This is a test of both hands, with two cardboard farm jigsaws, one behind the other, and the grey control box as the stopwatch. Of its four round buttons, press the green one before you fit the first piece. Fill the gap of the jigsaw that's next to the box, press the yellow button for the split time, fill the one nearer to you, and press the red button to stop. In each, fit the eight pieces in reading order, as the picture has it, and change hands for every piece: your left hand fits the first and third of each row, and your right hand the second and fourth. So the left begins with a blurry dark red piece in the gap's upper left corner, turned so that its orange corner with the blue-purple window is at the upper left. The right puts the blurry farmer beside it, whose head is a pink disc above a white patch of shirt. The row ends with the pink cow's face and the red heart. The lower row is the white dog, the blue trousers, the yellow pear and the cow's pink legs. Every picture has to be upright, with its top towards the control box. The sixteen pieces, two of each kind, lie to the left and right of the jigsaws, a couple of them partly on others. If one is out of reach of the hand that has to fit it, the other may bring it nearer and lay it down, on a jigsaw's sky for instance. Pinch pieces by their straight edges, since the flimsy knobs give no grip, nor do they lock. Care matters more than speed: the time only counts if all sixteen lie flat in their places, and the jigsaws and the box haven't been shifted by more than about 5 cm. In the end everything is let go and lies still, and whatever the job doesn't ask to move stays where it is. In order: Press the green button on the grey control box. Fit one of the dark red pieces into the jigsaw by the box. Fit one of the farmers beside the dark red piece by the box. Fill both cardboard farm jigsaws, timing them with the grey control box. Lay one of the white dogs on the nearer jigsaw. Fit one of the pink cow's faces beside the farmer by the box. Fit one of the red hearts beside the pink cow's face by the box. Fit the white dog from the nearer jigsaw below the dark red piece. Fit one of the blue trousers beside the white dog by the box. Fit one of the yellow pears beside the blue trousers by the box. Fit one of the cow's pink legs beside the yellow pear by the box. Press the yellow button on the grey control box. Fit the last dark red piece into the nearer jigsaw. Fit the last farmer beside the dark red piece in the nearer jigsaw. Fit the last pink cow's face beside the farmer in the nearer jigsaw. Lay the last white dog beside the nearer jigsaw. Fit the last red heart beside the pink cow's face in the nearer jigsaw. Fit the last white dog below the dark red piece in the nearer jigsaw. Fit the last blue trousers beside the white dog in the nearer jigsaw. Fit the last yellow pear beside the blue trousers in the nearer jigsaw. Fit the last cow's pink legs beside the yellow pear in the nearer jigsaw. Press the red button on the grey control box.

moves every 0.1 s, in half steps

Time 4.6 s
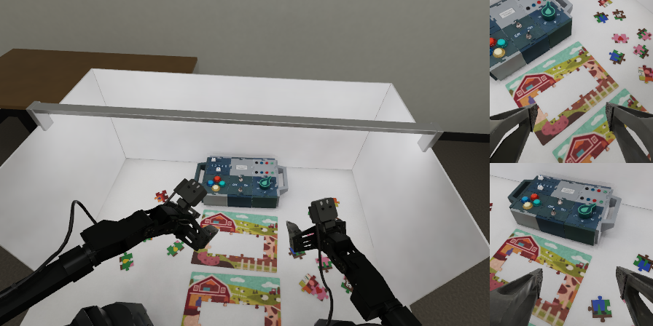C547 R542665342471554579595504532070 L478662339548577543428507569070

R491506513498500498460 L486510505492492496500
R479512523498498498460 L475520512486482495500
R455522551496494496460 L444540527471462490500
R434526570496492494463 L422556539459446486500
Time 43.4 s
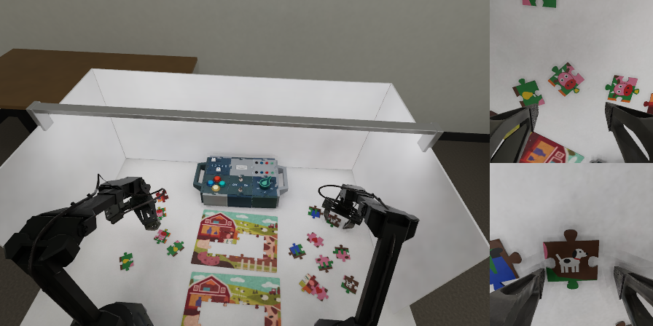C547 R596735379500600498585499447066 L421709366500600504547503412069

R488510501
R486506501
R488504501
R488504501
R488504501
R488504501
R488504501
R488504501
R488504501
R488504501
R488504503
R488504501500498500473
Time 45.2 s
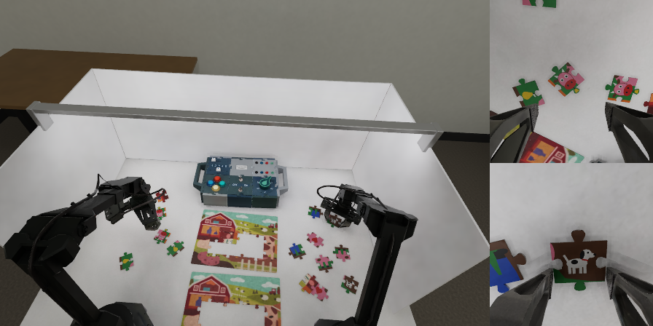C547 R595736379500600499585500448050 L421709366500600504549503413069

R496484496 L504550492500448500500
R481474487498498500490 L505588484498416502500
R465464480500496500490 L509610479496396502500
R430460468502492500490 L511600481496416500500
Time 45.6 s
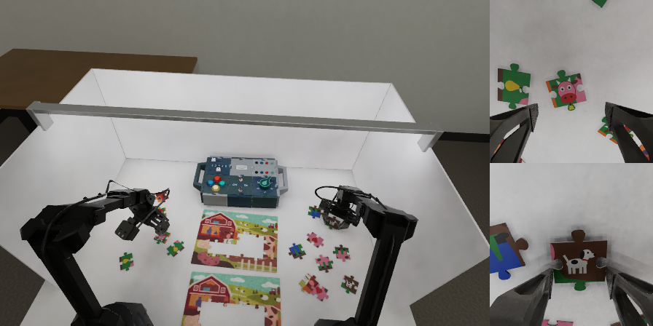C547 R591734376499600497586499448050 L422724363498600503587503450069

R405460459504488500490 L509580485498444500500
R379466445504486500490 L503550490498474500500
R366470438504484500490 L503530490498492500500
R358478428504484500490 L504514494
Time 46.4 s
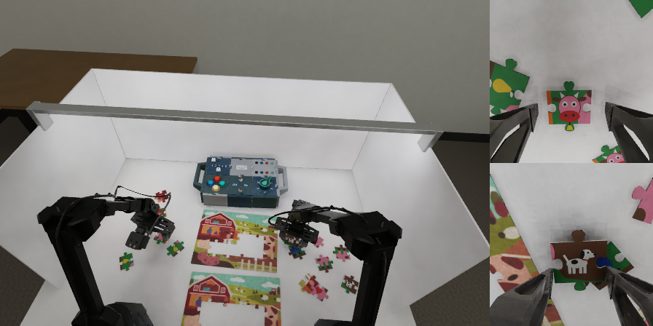C547 R545730353500600497593500463050 L423732362498600503594503466069

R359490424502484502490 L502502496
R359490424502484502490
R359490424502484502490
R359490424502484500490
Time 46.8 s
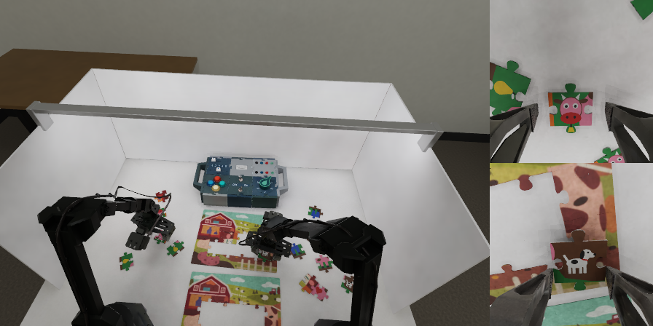C547 R523729342499600498595500470050 L423733362498600502594503466069

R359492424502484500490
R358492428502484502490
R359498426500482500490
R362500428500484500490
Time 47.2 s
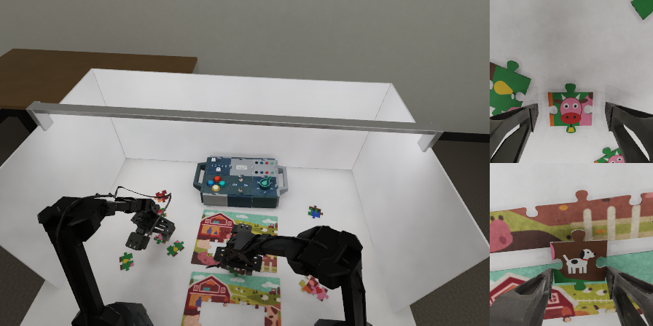C547 R495729327499600499598501480050 L423733362498600502594503466069

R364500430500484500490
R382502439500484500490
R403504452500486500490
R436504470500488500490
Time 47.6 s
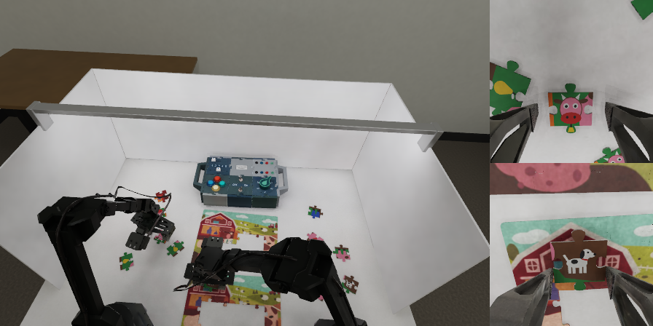C547 R476730317500600499599500489050 L423733362498600502594503466069

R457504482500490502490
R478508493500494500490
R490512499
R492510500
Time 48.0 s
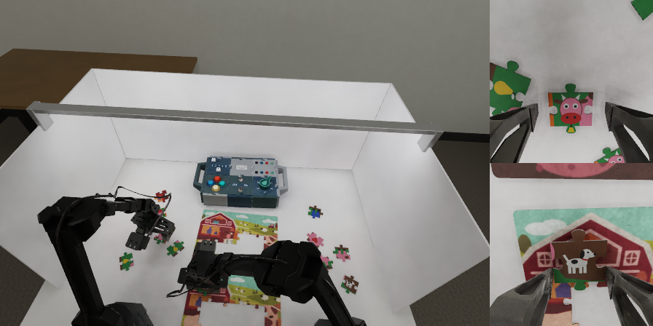C547 R472732315500600498600500492050 L423733362498600502594503466069

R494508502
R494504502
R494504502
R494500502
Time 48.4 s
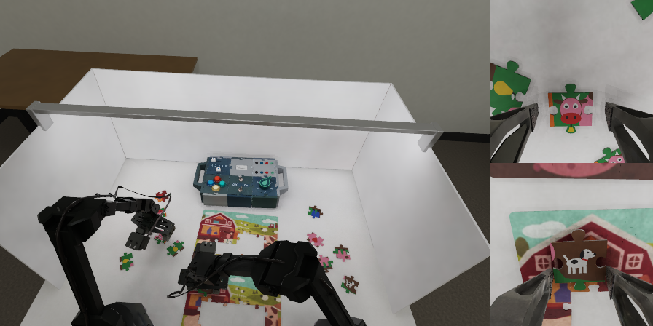C547 R472734315500600498600499492050 L423733362498600502594503466069

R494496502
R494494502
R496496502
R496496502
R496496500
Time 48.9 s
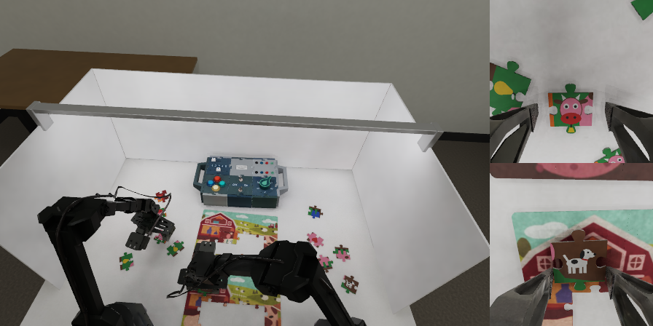C547 R472734316500600498600500492050 L423733362498600502594503466069

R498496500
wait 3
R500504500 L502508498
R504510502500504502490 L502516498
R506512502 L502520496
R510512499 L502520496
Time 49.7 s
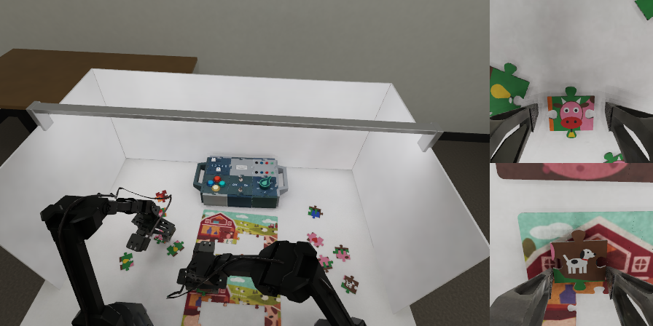C547 R471734316498600499600502492050 L423735361498600502594503466069

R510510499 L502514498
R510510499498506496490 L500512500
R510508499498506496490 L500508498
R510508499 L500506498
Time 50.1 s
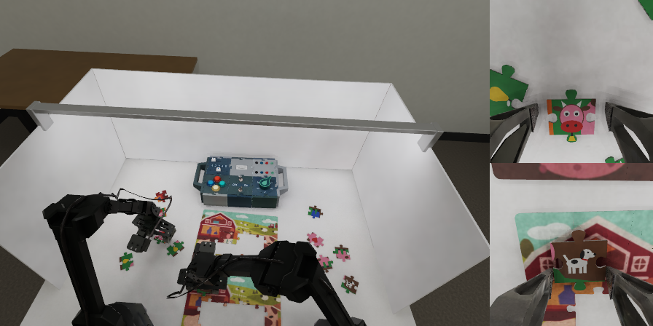C547 R471734316498600499600501491050 L423736361498600502594503466069

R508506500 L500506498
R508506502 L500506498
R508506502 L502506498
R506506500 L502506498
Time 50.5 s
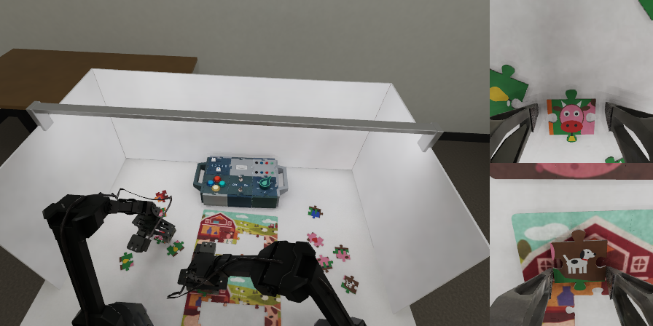C547 R472735315499600499600501491049 L423736361498600502594503466069

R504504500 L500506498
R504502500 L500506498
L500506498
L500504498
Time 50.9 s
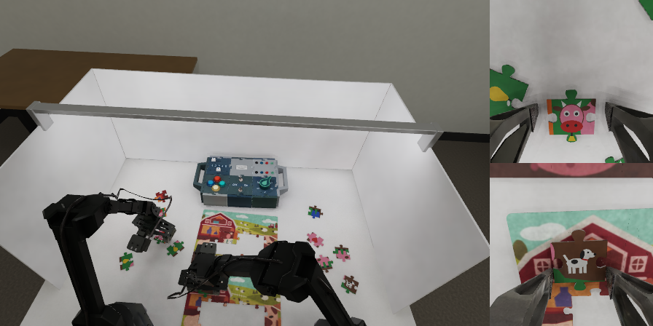C547 R472735315500600498600500490049 L423736361498600502594503466069

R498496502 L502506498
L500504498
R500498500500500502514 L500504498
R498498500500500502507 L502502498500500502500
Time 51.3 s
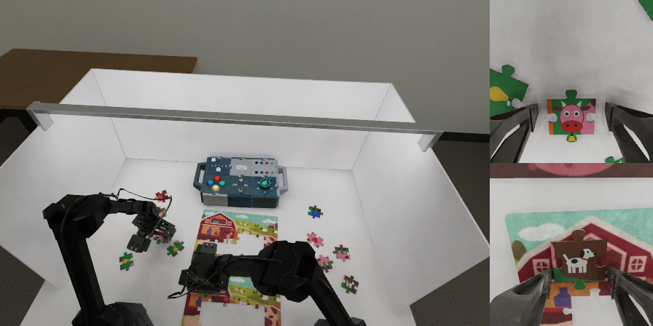C547 R472735315500600498600500490052 L423736361498600502594503466069

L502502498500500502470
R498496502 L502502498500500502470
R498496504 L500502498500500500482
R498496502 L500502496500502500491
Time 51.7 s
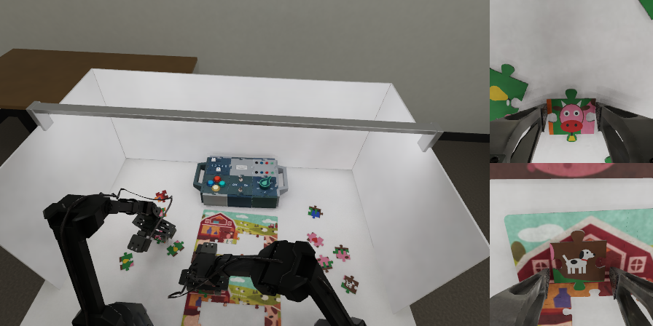C547 R472735315500600498599500490056 L423736362497600503594504466049

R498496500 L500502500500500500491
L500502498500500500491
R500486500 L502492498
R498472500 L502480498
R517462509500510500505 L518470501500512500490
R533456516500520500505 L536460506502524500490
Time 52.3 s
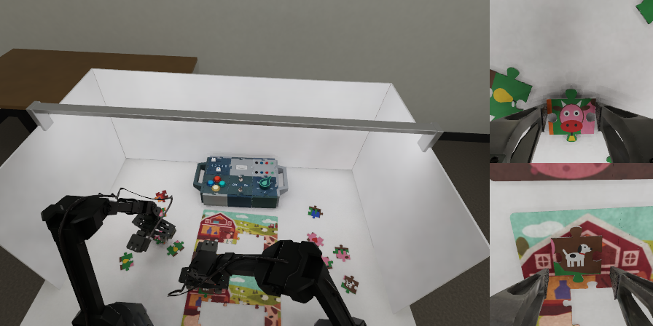C547 R474731316499600498599501487059 L424734360497600501593503463049

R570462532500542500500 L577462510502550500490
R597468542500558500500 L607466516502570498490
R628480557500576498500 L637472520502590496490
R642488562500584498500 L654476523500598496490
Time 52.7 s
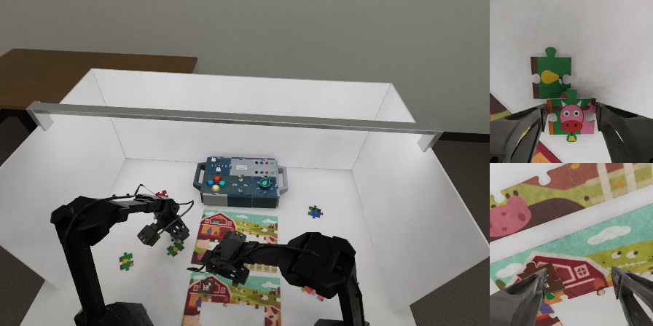C547 R491726323499600499587500451061 L442730361498600501567502426049

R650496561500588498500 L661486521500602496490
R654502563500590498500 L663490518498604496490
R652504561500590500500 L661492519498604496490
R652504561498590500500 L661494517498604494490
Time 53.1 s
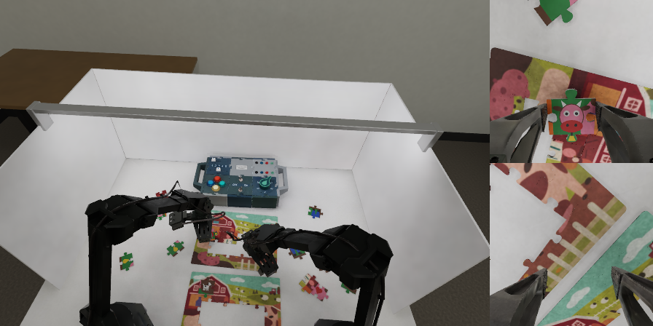C547 R517725335498600500548501412061 L469730364499600498507498400049

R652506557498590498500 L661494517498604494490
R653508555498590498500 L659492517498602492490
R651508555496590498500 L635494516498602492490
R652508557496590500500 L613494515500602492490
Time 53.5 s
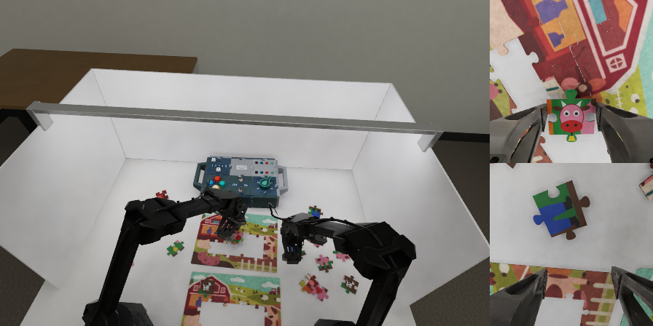C547 R543725347499600501493501400061 L494731365500600494444495417049

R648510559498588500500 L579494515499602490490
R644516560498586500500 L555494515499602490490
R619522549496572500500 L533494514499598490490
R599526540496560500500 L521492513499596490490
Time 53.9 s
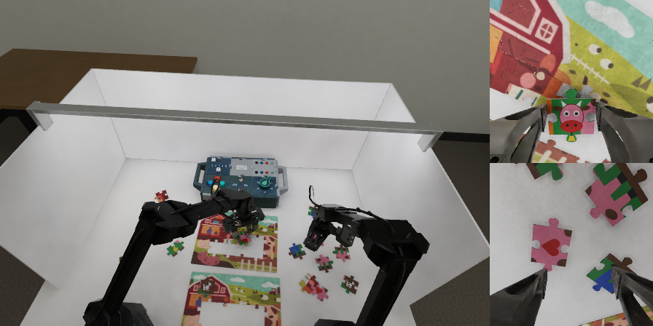C547 R567726357499600502446501416061 L502733366499600491405496469049

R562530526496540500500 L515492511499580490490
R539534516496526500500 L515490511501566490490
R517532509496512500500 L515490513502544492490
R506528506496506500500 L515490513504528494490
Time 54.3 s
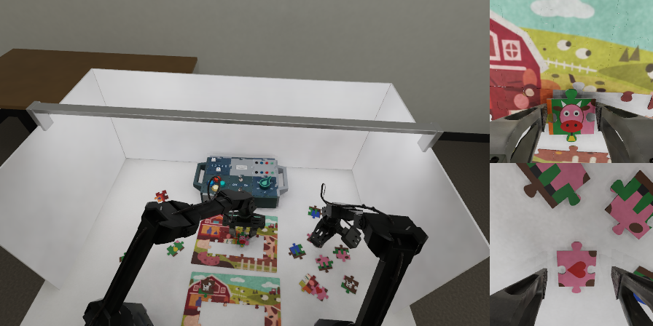C547 R574729360499600502434501425061 L503735365498599489400498506049

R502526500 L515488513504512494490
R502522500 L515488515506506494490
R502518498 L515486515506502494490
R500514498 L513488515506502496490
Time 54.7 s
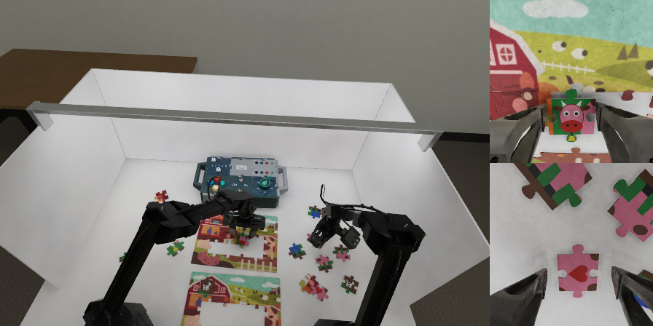C547 R574731360499600501434501425061 L503736365498599489401499510049

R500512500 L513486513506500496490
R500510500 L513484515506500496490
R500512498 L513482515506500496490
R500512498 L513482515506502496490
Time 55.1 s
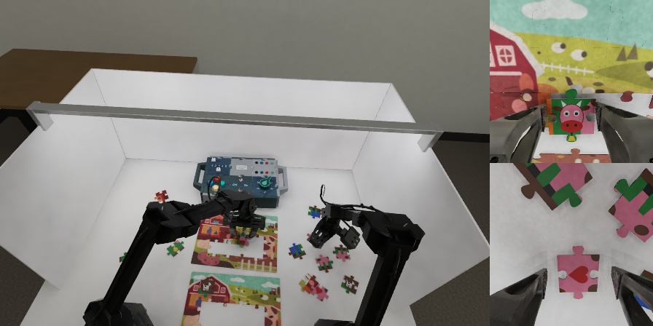C547 R574732360499600501434500425061 L503735366498599489401499510049

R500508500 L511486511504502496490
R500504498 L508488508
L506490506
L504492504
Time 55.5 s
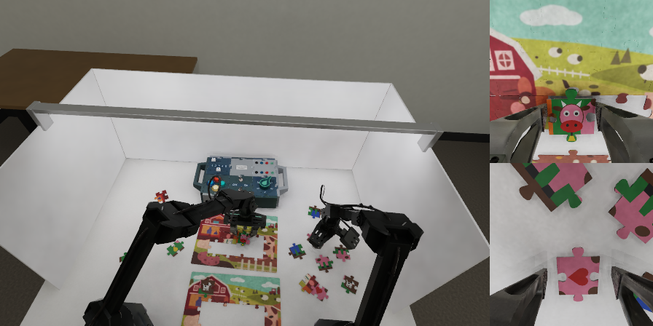C547 R574732360499600500434500425061 L504735366499600490401500511049

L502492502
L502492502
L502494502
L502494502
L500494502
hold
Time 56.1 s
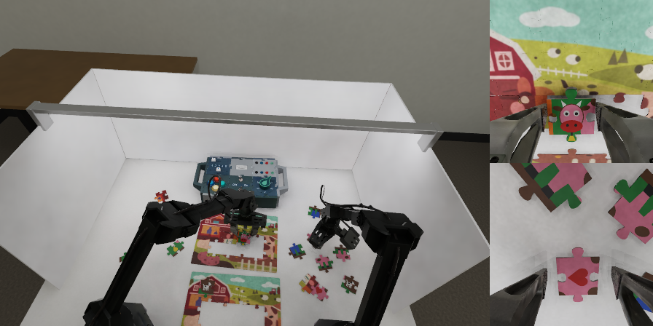C547 R574733360499600500433500425061 L504734367500600490401501511049

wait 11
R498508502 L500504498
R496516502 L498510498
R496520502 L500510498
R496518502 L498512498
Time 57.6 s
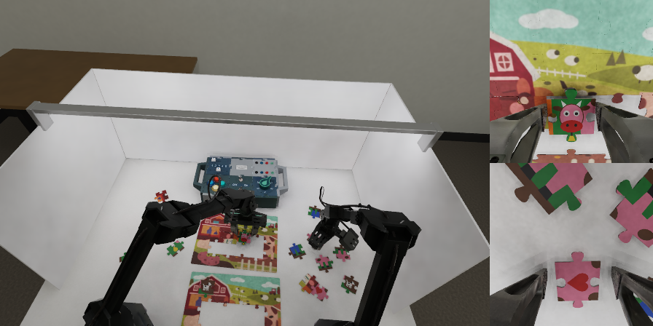C547 R574735360499600500433499425061 L505734367500600491401501511049

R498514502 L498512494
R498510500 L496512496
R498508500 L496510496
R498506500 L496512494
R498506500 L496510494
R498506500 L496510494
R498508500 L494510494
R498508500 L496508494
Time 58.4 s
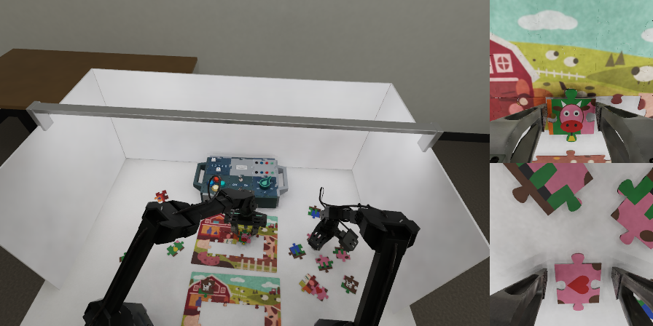C547 R574736360499600500433500426061 L505734367500600491401501511049

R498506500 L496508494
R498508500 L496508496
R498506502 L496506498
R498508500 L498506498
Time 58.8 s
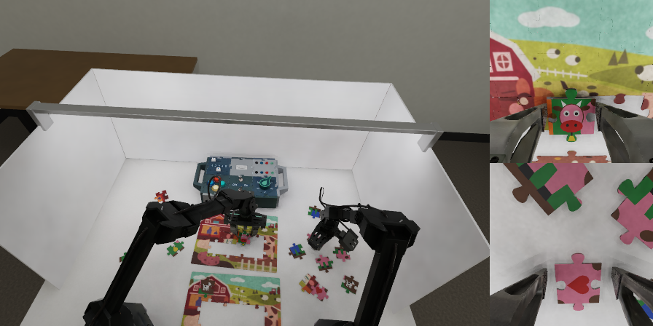C547 R574736360499600500433500426061 L504735367500600491401501511049

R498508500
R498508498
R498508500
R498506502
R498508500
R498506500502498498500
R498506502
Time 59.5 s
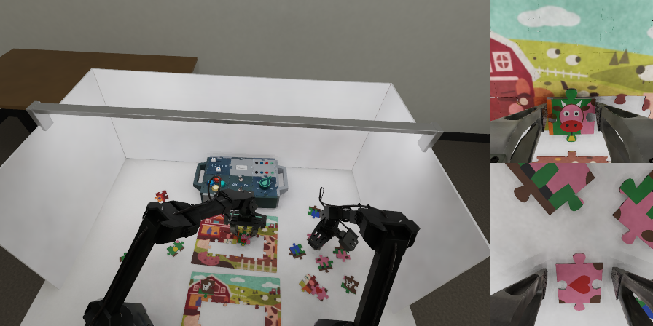C547 R574736360500600501433500426061 L504735367500600491401501511049

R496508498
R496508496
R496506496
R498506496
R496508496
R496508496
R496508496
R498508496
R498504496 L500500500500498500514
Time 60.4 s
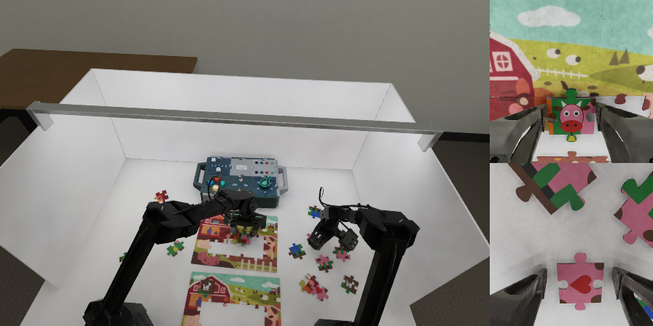C547 R574736360500600501433501425061 L504735367500600491401501511050

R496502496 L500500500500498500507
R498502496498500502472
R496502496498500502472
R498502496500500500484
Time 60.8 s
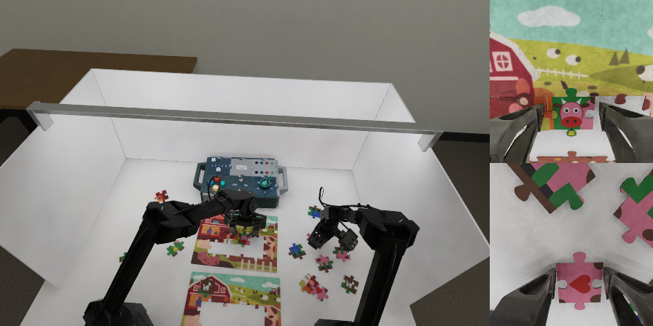C547 R574736360500600501433500426044 L504735367500600491401501511056

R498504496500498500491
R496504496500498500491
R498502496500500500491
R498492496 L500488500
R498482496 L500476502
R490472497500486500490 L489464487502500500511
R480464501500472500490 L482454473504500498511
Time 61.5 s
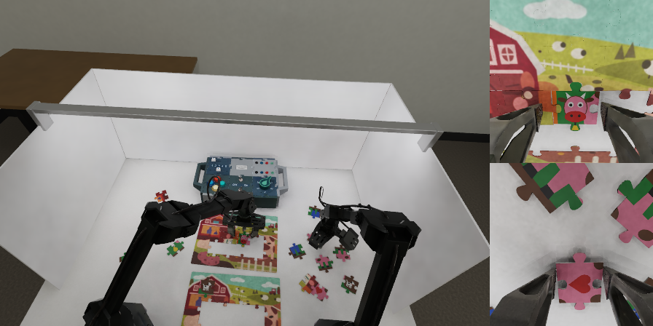C547 R574734360500600500437500423044 L502734365499599490400500510062

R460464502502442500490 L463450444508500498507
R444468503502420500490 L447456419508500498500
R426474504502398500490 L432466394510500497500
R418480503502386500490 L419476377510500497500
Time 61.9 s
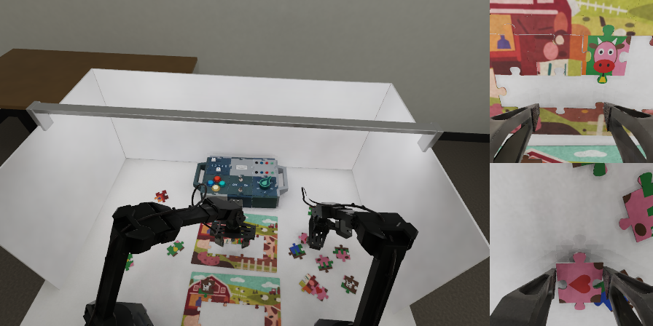C547 R565730359499600499484499401044 L492728350499600493400500508066

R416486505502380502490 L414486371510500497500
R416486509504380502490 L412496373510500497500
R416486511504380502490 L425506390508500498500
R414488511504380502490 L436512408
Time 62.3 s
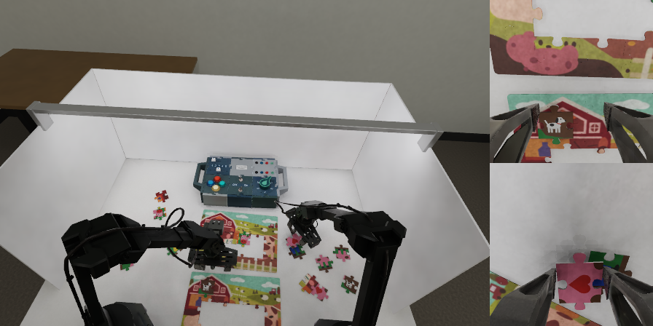C547 R552729359499600499557499418044 L478727330501600498400501507066

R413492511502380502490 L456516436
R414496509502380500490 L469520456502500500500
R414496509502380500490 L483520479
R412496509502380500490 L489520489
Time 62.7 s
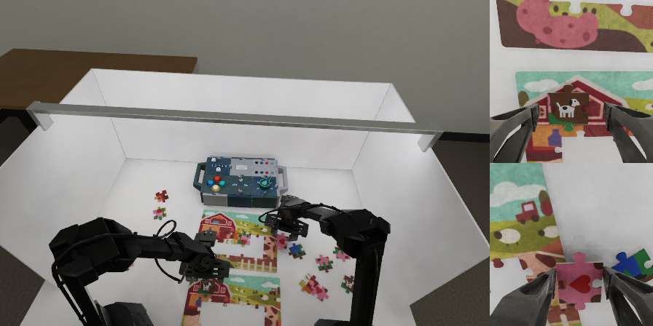C547 R538729360500600498598500481044 L473730324502600500400502506066

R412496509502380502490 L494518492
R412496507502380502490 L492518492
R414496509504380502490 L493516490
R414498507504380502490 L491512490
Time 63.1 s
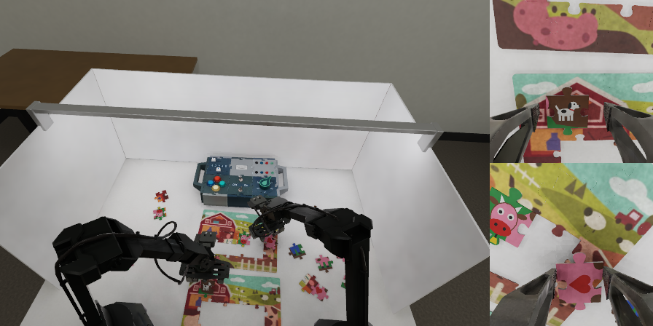C547 R525730360501600498584500554044 L474731324503600501400503506066

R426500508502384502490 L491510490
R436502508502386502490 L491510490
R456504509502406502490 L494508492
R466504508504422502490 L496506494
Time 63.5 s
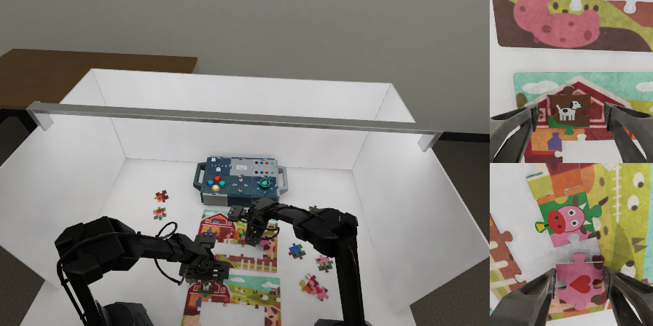C547 R516731361502600498532501595044 L473732323502600500400502506066

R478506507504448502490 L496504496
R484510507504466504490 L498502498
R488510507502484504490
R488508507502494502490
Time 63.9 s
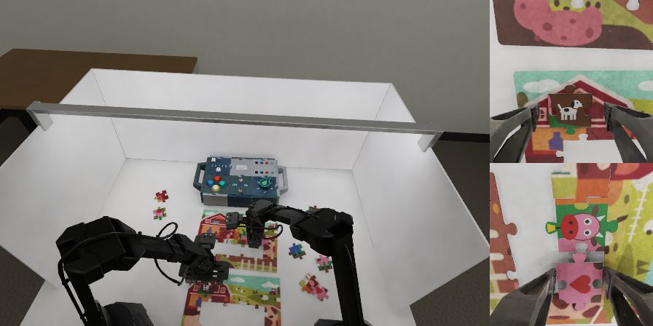C547 R515734361502600499512501599044 L473732323502600500400502507066

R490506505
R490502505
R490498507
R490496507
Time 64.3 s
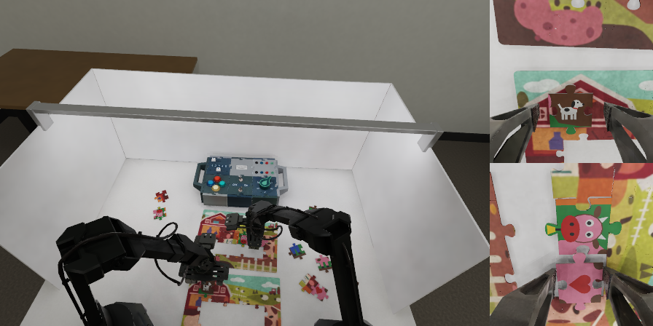C547 R515735361502600499512501599044 L473732323501600500400502507066

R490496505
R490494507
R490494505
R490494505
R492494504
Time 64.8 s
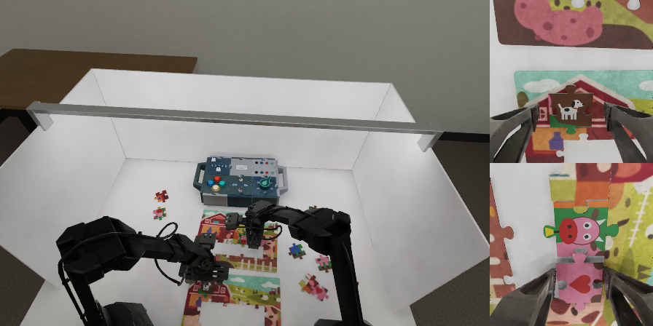C547 R515735362501600499512500599044 L473732323501600500400501507066

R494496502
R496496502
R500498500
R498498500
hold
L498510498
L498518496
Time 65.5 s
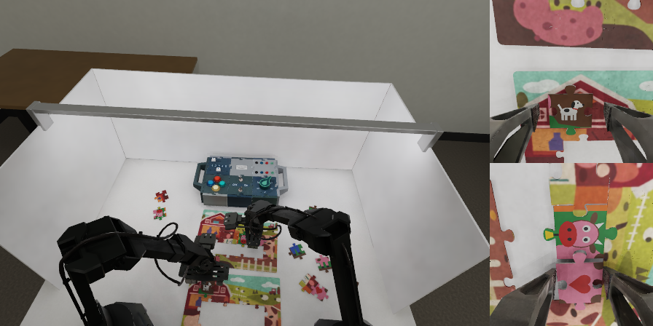C547 R514735362501600500512500599044 L473733323502600500400502507066

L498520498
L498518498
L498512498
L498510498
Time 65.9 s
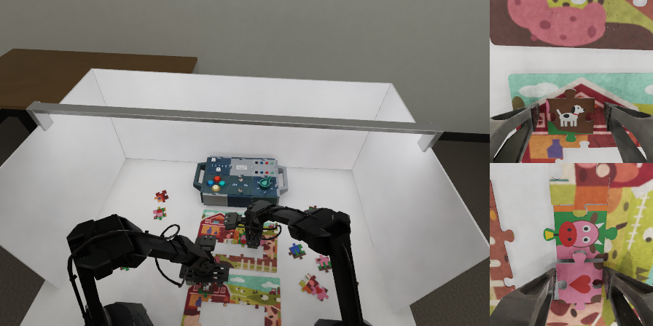C547 R514735362501600500512500599044 L473736323502600500400502507066

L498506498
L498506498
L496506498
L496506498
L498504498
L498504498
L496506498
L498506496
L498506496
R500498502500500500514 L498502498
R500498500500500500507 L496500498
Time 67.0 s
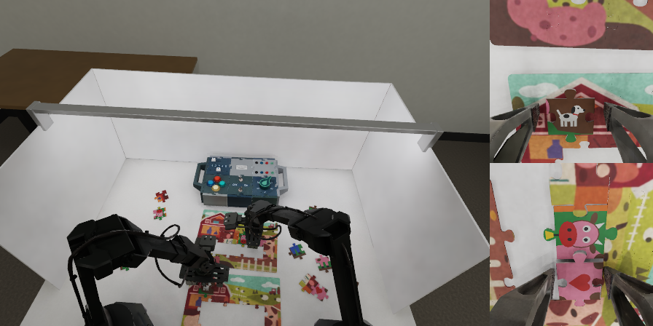C547 R514735362501600500512500599049 L473736323502600500400502507066

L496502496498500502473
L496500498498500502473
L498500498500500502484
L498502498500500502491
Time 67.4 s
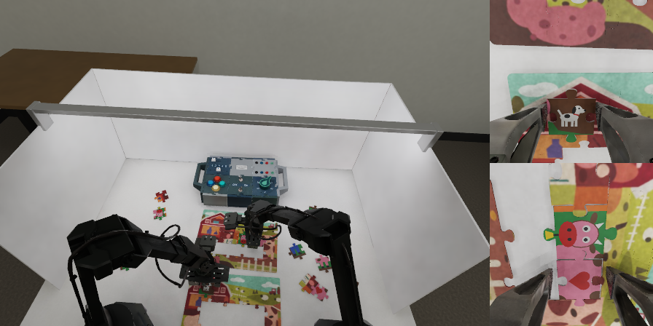C547 R514735362501600500512500599050 L473736323502600500400502507049

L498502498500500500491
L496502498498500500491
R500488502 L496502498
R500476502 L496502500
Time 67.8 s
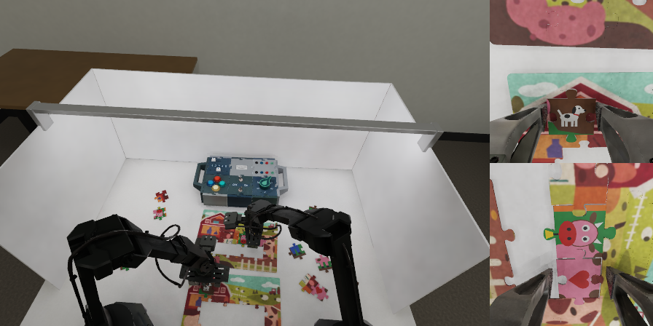C547 R514733362501600500512500599050 L473736322502600500400502507049

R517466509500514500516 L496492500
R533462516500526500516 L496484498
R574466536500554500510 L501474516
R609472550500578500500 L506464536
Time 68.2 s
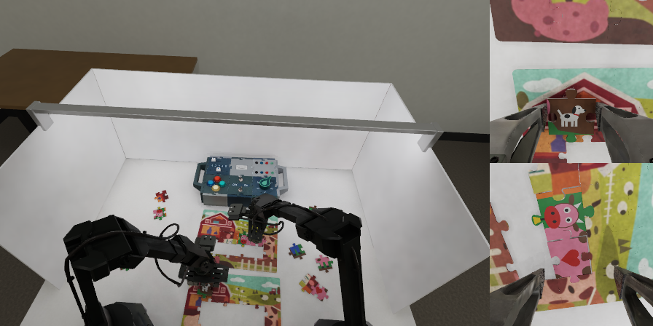C547 R517728364501600500526499597066 L472735322500600498400500508049

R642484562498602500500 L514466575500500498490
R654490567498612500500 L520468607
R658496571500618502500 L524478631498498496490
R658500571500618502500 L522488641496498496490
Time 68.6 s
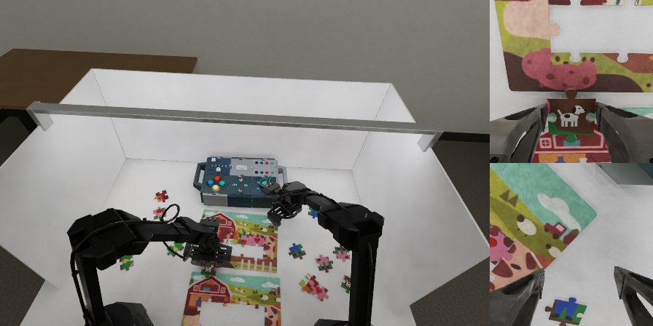C547 R545724376500600500586500552066 L474730339500600496400500509049

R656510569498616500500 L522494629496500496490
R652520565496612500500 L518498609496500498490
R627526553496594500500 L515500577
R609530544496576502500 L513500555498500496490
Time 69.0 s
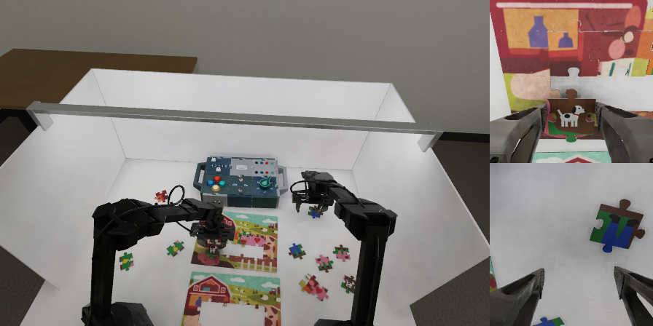C547 R569725386500600500599500488066 L476732354499600492401500510049

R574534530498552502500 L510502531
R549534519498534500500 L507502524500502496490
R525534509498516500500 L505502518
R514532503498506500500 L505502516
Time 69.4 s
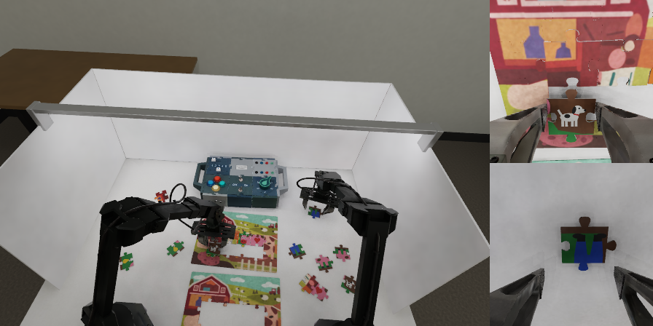C547 R576729389499600499595500470066 L477734356499599490401500511049

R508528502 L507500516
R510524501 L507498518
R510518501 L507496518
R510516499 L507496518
